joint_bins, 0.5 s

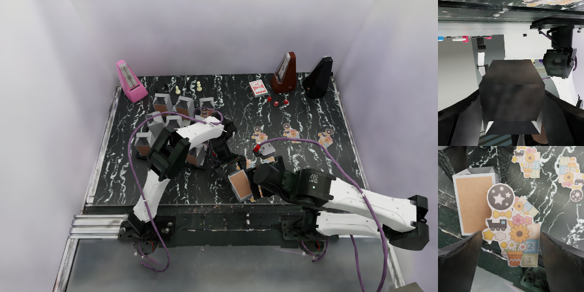R joints 71 54 56 -58 27 39, 125 -116 193, 60 32 -74, 42 -91 -5, 72. L joints -42 131 100 -83 50 -56, 163 -42 108, -71 -39 -59, 45 -89 5, 62. Camera -157 -3 956, 48 3 -88, 0 -100 -3

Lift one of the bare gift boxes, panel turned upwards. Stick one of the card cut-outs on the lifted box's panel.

140 133 125 135 127 121 196 128 128 129 127 127 129 166
